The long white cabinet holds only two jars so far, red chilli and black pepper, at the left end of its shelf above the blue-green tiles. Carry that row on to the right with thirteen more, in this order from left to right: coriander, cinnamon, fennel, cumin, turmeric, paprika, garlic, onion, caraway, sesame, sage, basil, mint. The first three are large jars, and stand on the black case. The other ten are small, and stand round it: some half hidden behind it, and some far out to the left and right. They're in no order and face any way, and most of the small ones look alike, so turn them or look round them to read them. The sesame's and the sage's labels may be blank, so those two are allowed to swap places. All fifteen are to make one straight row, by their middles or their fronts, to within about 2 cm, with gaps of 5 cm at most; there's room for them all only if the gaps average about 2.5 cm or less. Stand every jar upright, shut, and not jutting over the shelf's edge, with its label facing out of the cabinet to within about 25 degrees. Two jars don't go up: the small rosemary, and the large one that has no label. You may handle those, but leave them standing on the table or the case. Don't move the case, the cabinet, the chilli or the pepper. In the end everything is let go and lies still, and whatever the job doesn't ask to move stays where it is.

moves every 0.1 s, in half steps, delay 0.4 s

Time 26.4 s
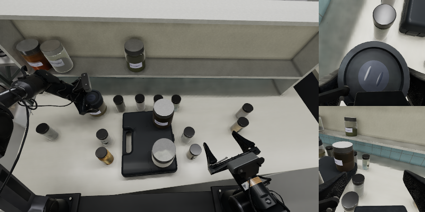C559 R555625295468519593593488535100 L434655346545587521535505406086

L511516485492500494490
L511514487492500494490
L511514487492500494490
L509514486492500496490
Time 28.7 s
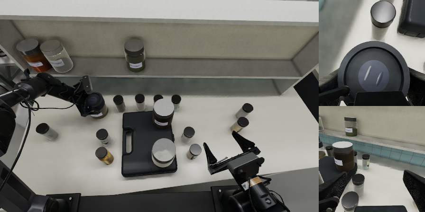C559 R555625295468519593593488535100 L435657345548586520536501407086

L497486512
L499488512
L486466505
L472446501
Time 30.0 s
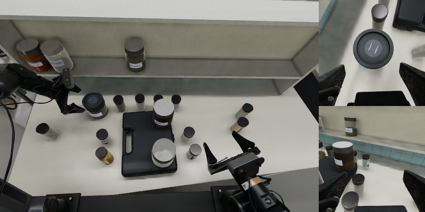C559 R555625295468519593593488535100 L423642341546586521538503407099

L520492491520448499500
L525492489522446495500
L525490489522446495500
L523492489524446493500
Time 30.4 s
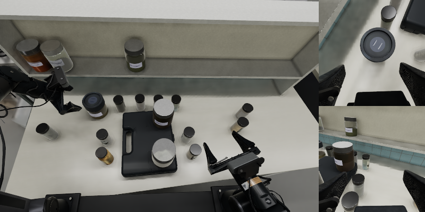C559 R555625295468519593593488535100 L420638340539587532551509414099

L523492487524446491500
L521496485527446489500
L521498483529448485500
L517498483531450484500
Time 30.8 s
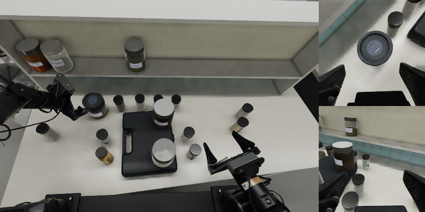C559 R555625295468519593593488535100 L426639336527583549573516434099

L513498483533452484500
L507498482535452480500
L505500482537454478500
L505500484537460476500
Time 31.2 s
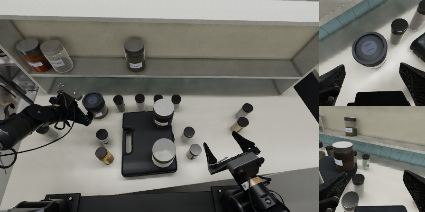C559 R555625295468519593593488535100 L431642331515576563588518457099

L505500486537464476500
L502502494535470478500
L500506500531474480500
L499502514523482485500
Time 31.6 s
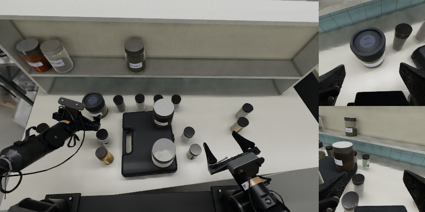C559 R555625295468519593593488535100 L433645326504565576597514482099

L501498522516490491500
L503496524512496495500
L505494526512498497500
L505490528512498497500
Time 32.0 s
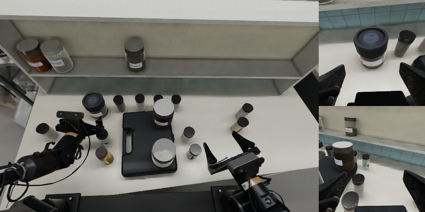C559 R555625295468519593593488535100 L434648324497553585600505500099

L503490528512496497500
L503488526512496497500
L501488520510498499500
L501484516510498499500
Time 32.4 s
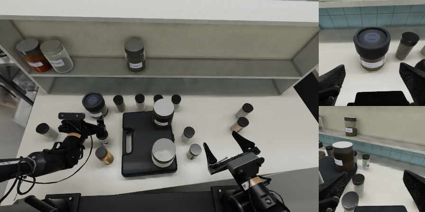C559 R555625295468519593593488535100 L434650326496551586600503503099

L501484514508500498500
L501484512508498498500
L501484512508498498500
L499486510508498498500
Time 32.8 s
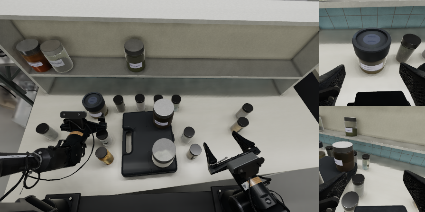C559 R555625295468519593593488535100 L434651328496550587600502504099

L500488508506498498500
L500492506
L500496504
hold
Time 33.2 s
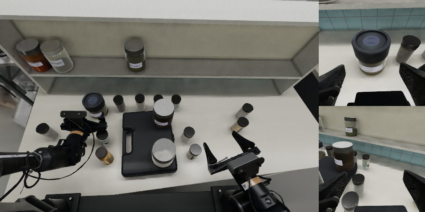C559 R555625295468519593593488535100 L434650329496549587600502504099

hold
hold
hold
L499506520
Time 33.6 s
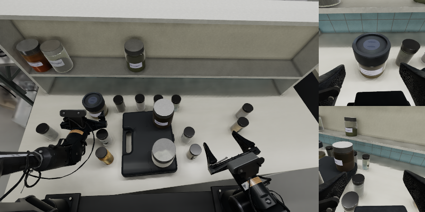C559 R555625295468519593593488535100 L434649330495547588600501505099

L500512540
L499518558
L499520566
L499520560
L499518552
L498514538502500502500
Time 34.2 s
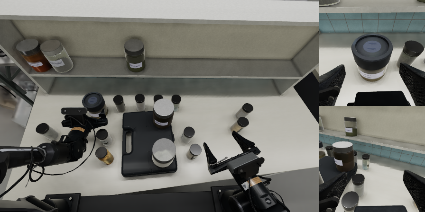C559 R555625295468519593593488535100 L434650334495547588600501506099

L498512530
L499508520
L499506516
L499504512
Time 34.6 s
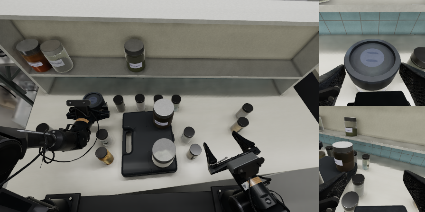C559 R555625295468519593593488535100 L434654344495547588600501506099

L497502510
L500500506500502500460
L500498504500502500460
L500498502500502500460
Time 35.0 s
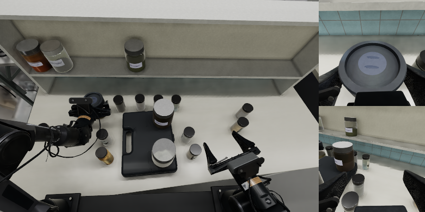C559 R555625295468519593593488535100 L434656347494547588600502506099

L500500500500500500460
L500500500500500500460
L500482502
L500464504502500500490
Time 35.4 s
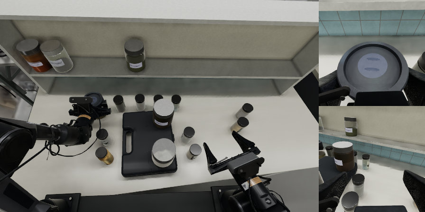C559 R555625295468519593593488535100 L433656348494547588600502506085

L500440502
L500418502
L500424508510500501490
L499440512512500501490
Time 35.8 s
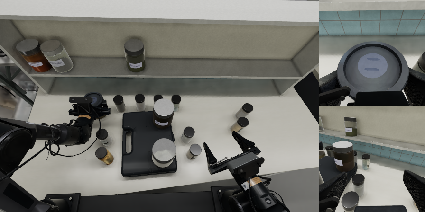C559 R555625295468519593593488535100 L433656348494547588600501506085

L499458512512500501490
L499464512510500501490
L499462512512500499490
L499464512512500501490
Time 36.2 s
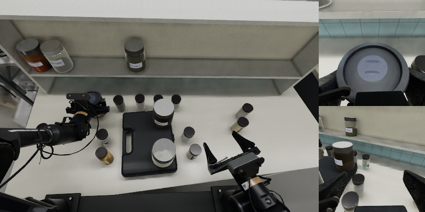C559 R555625295468519593593488535100 L434650347495550586600501505085

L499468510510500501490
L500476508508500500490
L498486506506500500490
L498494504
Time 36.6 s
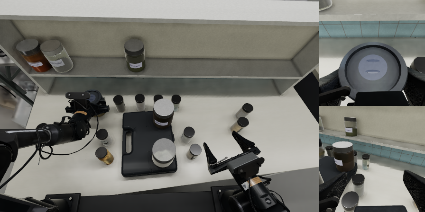C559 R555625295468519593593488535100 L434649347495550587600501505085

hold
hold
hold
hold
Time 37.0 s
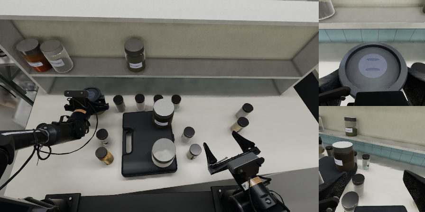C559 R555625295468519593593488535100 L434646348495547588600501505085

hold
L492480504500504498490
L481458511500508494490
L475430515498512492490
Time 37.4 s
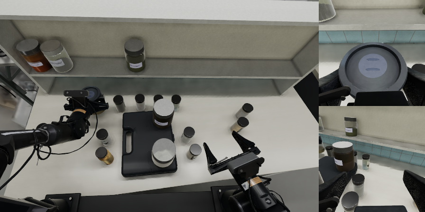C559 R555625295468519593593488535100 L433646349495546589600501505085

L475416517498514492490
L479412515496514496490
L481416511494510498490
L483420511492506500490
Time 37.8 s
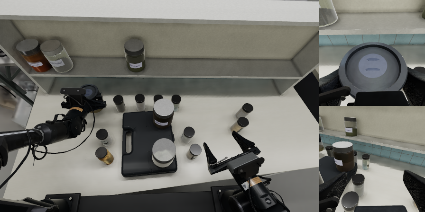C559 R555625295468519593593488535100 L431642350498545589600500503085

L483424511494500502490
L485434511494496504490
L487442511496494504490
L489456523496492502490
